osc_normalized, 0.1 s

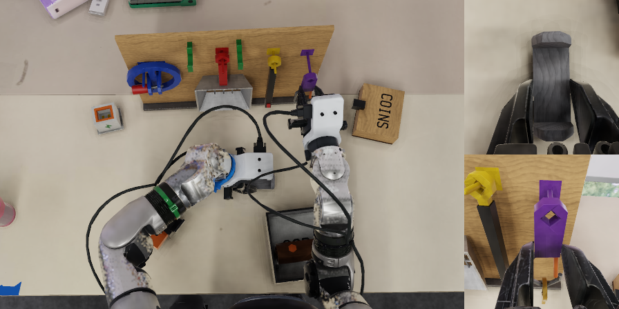R 427 -101 174, 97 12 -22, 12 -99 -1, 22. L 304 -10 17, 1 -53 -85, -100 2 -2, 28. Camera 72 33 959, 29 0 -96, 0 -100 0

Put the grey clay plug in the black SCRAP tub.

[0.019, 0.002, -0.001, 0.000, 0.000, 0.000, 1.00, 0.000, 0.002, -0.002, 0.000, 0.000, 0.000, 1.00]
